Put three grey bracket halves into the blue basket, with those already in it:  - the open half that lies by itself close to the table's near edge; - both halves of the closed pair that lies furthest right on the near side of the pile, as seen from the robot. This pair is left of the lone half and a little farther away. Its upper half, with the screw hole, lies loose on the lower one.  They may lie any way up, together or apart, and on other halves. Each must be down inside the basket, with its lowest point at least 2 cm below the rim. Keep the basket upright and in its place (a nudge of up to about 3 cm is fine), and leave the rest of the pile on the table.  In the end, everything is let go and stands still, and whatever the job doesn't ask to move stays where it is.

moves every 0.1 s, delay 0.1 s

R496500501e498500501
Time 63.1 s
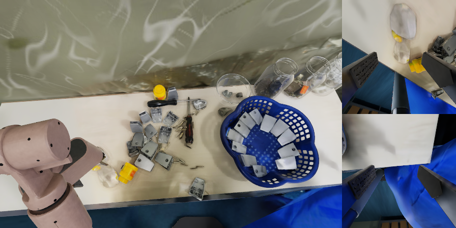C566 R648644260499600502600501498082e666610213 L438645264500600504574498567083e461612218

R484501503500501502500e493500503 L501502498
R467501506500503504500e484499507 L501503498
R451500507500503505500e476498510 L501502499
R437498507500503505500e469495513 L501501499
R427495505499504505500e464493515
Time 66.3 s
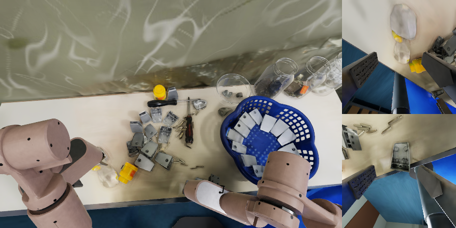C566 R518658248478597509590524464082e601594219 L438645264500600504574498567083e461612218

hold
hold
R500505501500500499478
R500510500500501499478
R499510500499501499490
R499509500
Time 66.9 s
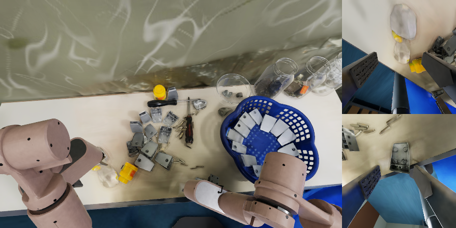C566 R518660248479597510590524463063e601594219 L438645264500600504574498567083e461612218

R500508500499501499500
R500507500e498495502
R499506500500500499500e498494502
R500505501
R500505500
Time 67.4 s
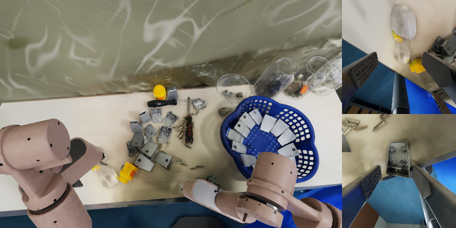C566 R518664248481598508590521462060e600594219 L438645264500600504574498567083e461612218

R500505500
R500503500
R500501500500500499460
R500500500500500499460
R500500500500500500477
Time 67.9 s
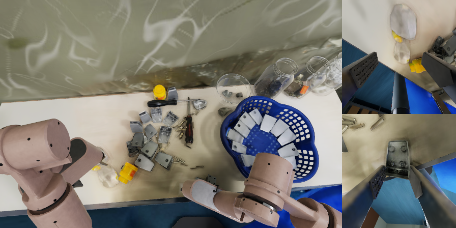C566 R518666248481598508590521462044e599594219 L438645264500600504574498567083e461612218

R500500500500500500477
R500500500500500500477
R501494500
R503489500
R503487500
R502493500
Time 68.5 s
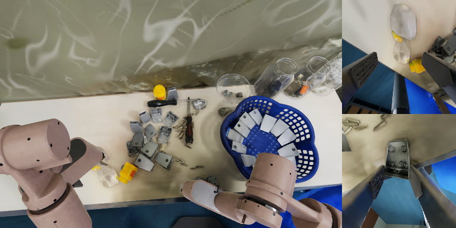C566 R519663248481598509590521462044e600593219 L438645264500600504574498567083e461612218

R501498500e503496504
Re502496503
hold
hold
hold
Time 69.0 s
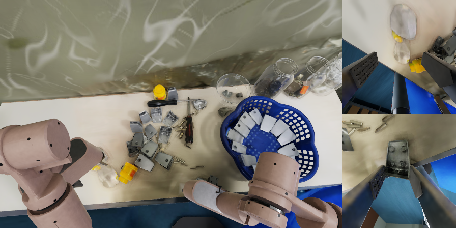C566 R519662247481598509590521462044e602591221 L438645264500600504574498567083e461612218

R508492507499501500490e507497506
R531472521498503500490e525490518
R556447536499505501490e546481530
R572431541500505501490e558473534
R572431535502503500490e555470528
R551450523502502500490e538477517
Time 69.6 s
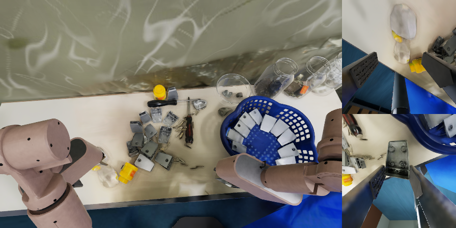C566 R542640259481598507588520457044e617585230 L438645264500600504574498567083e461612218

R522478510e517489507
R505495503
hold
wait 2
R514517510500501500490e513512498
R550557530500505501490e544539489
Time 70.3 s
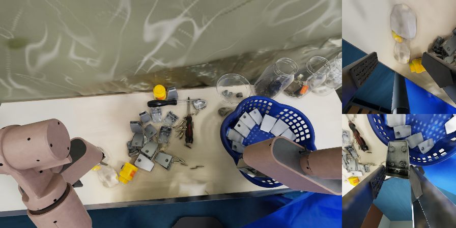C566 R551631264481598509587521456044e626579234 L438645264500600504574498567083e461612218

R587591538500508500490e569558477
R585583525500508498490e561549474
R545541507499505498490e529522486
R511510501
hold
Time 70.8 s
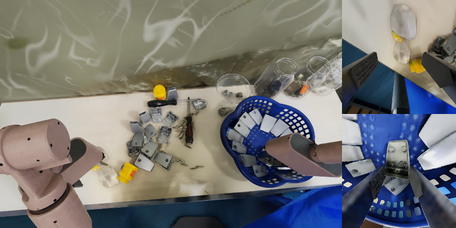C566 R580661275483598511584520449044e648598226 L438645264500600504574498567083e461612218

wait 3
R500504501
R501507501
R501508501
R501508501
R501506501
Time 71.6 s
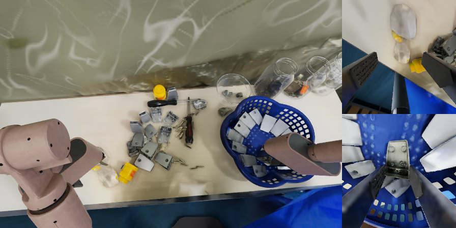C566 R580662276482598511584521449044e648599226 L438645264500600504574498567083e461612218

R501503500500500500517
R501501500500500500517
R500500500500500500509
hold
hold
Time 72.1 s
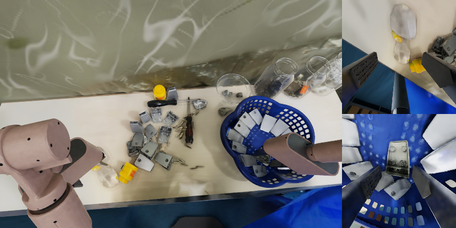C566 R580663276482598511584521449059e648599226 L438645264500600504574498567083e461612218

hold
R501495500500500500506
R502488500500500500506
R501485499
R501486500
R501492500
R501498500
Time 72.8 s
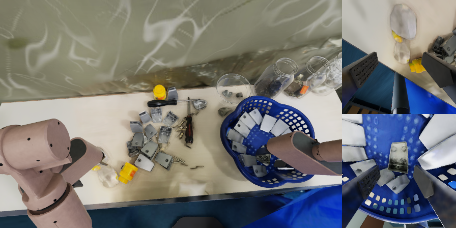C566 R580659275482598511584521450065e648597227 L438645264500600504574498567083e461612218

hold
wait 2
R493496502502496500500e497496502
R476488505507486500500e493488507
R455477507514474501500e488478512
R440469505519464500500e484470516
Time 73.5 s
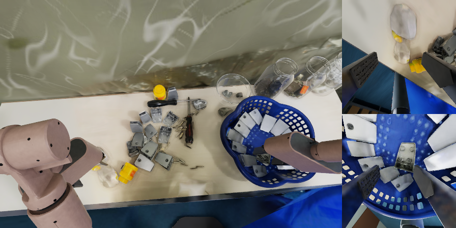C566 R574655277480597515590524463065e647593229 L438645264500600504574498567083e461612218

R435466501521459499500e481463517
R437467496521459497500e481461516
R447472492520463496500e482462513
R459479491516471497500e486469509
R476488493510482497500e491480505
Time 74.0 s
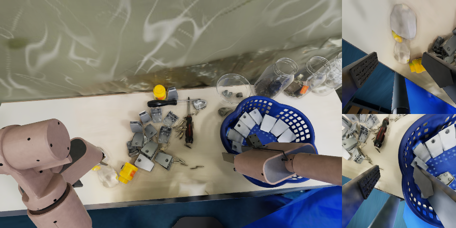C566 R545641276468590530591520537065e639577236 L438645264500600504574498567083e461612218

R491495497504493499500e496491502
R498498499
hold
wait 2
R493504500500498500500e495501500
R475512499502492501500e484505498
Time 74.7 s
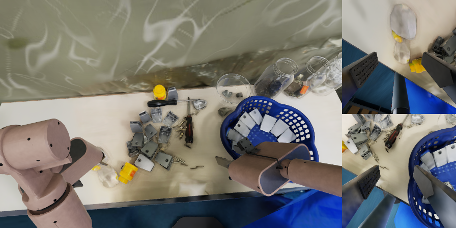C566 R540639275466588532586516549065e636573237 L438645264500600504574498567083e461612218

R453522498505486502500e471510495
R437529496507482503500e460514492
R430531494510480503500e454515488
R430529492512480503500e453514486
R437524492513482502500e457511484
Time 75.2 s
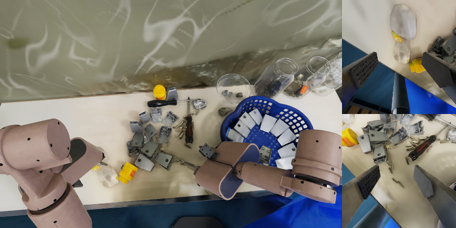C566 R514651275453582532567510574065e621578234 L438645264500600504574498567083e461612218

R450517493512486502500e465508486
R469509494508491502500e479505491
R487503496503496501500e491502496
R497501499
hold
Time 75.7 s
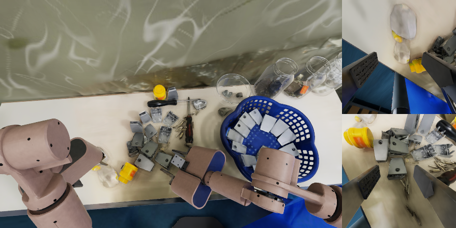C566 R496656273445576534552499585065e609581229 L438645264500600504574498567083e461612218

hold
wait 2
R497505501
R495510502
R494511501
R494510501
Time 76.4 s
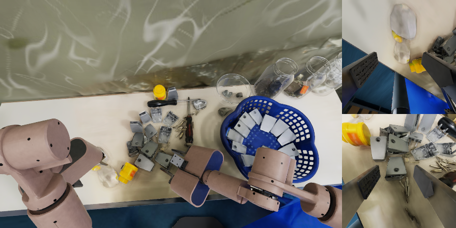C566 R496659274446577534552499585065e607582228 L438645264500600504574498567083e461612218

R494509501
R495508501
R495507500e493511492
R496505500e494511492
R498506500
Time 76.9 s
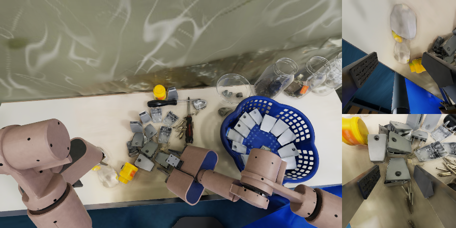C566 R493663275445576534552499586065e603585225 L438645264500600504574498567083e461612218

R500505500
R500503500500501500460
R500501500500501500460
R500500500500500500477
R500500500500500500481
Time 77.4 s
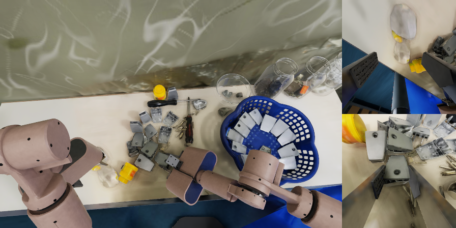C566 R492665275446577534553499585040e603587224 L438645264500600504574498567083e461612218

R500500500500500500481
R500500500500500500481
R501494500
R502488500
R502485500
R503487501
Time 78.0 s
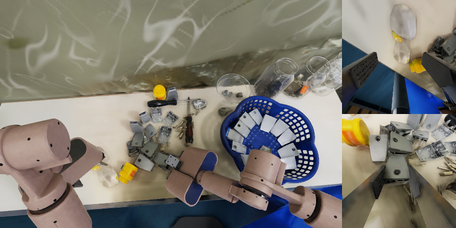C566 R492662274445576534553500585040e603586224 L438645264500600504574498567083e461612218

R502493501e503503500
R501497500e500505498
R500500500
hold
hold
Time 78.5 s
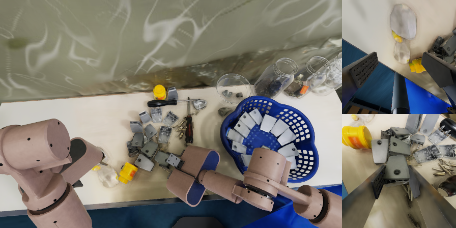C566 R493659274445576534552499585040e606586225 L438645264500600504574498567083e461612218

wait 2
R505497504e505498503
R519488516502502501490e519492512
R538478530504503501490e539482522
R557471537505504501490e556472528
R572468535504506500490e568463527
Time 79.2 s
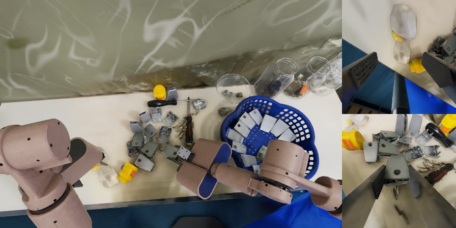C566 R503653281445575538555498583040e616581230 L438645264500600504574498567083e461612218

R583469526502506499490e574456522
R585473515500506499490e574453513
R581479506498506499490e567456505
R565484500498505498490e553464499
R542490499498504499490e532478497
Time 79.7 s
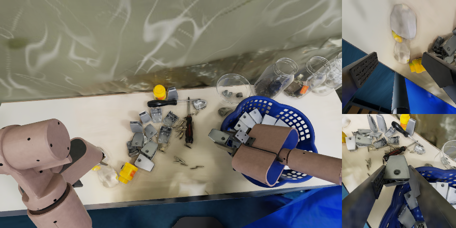C566 R541640288450575543564498577040e648562238 L438645264500600504574498567083e461612218

R517496500e513491498
R504499500
hold
hold
hold
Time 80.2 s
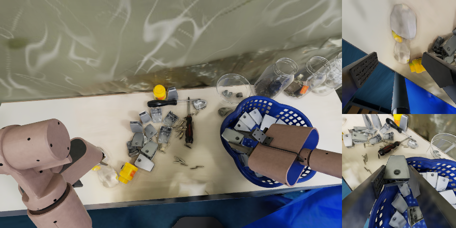C566 R548639287451576543566499575040e657558237 L438645264500600504574498567083e461612218

hold
R520511508500501500490e515505497
R566538520499504500490e546515487
R606559523499507499490e569522475
R598552515499508498490e560519475
R549526505499505499490e528509486
R511506500
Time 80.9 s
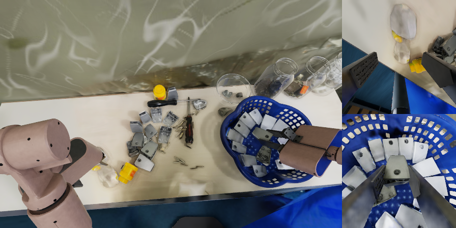C566 R582658294456577546571499570040e676564230 L438645264500600504574498567083e461612218

hold
hold
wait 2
R500504501
R501507501
R501508500
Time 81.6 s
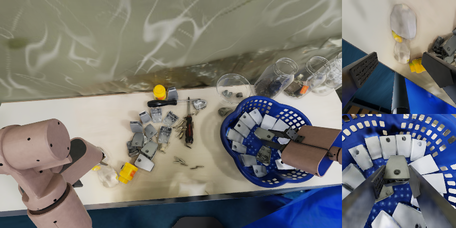C566 R583658294456577546571499570040e678565229 L438645264500600504574498567083e461612218

R500507500
R500506500
R500503500500500500524
R500501500500500500524
R500500500500500500512
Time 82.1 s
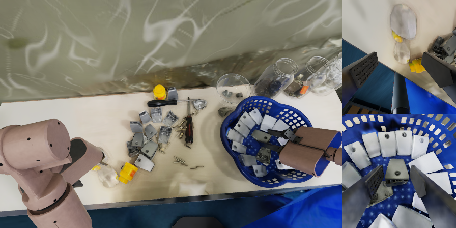C566 R583661294455577546571499570056e677566229 L438645264500600504574498567083e461612218

hold
hold
hold
R502495499
R503489497
R503486497
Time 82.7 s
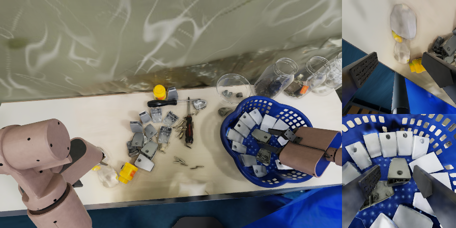C566 R583660294455577546571499570062e677566229 L438645264500600504574498567083e461612218

R503488498
R502493499
R501498500
hold
hold
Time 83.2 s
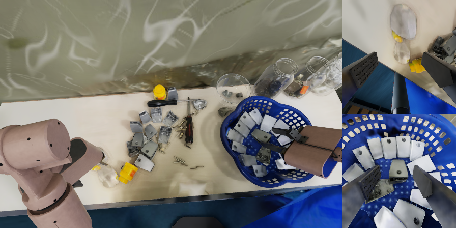C566 R584656293455576546571499570062e680562228 L438645264500600504574498567083e461612218

hold
R502484500e504489499
R506451499e512468496
R510427496e519452491
R509436495e516459490
R505469497e508480494
R501492500
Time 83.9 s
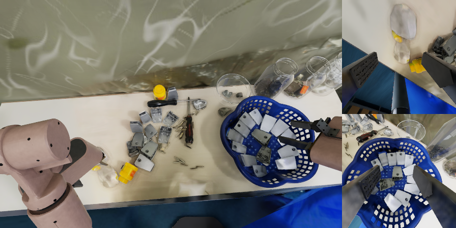C566 R587633291455576546571499570062e685548225 L438645264500600504574498567083e461612218

hold
hold
hold
hold
hold
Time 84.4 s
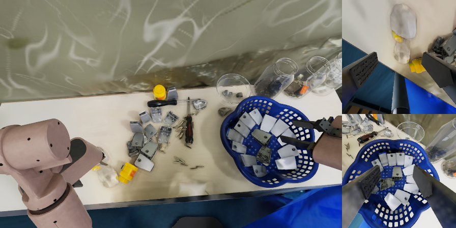C566 R587632291455576547571499570062e685547225 L438645264500600504574498567083e461612218

hold
hold
hold
hold
hold
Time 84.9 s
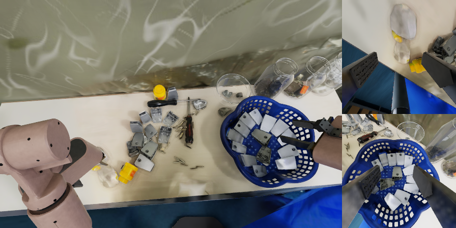C566 R587632291455576547571499570062e685547225 L438645264500600504574498567083e461612218

hold
hold
hold
hold
hold
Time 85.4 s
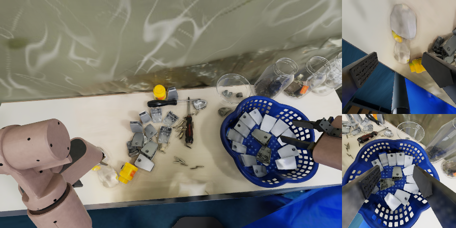C566 R587632291455576547571499570062e685547225 L438645264500600504574498567083e461612218

done
